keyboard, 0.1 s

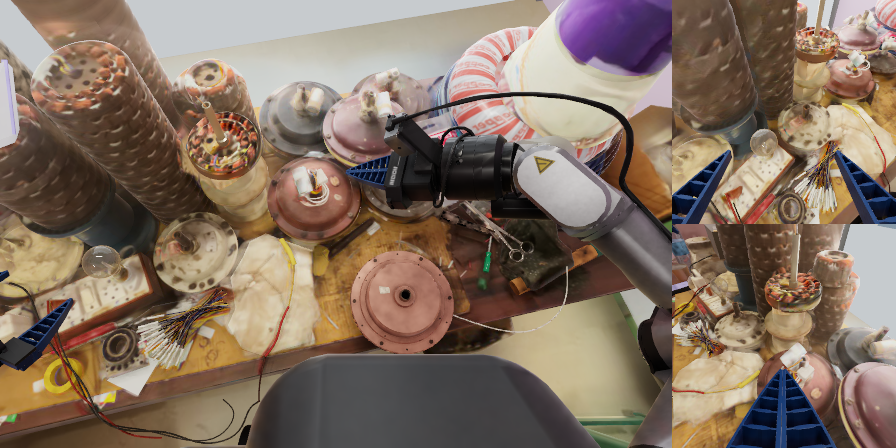R 30 551 320, -85 47 24, 26 -2 97, 0. L -411 515 113, 30 55 78, 93 1 -36, 101. Camera 808, 0 92 38, 100 0 0

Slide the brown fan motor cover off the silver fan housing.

R> d33 f30 s14 k1 l3
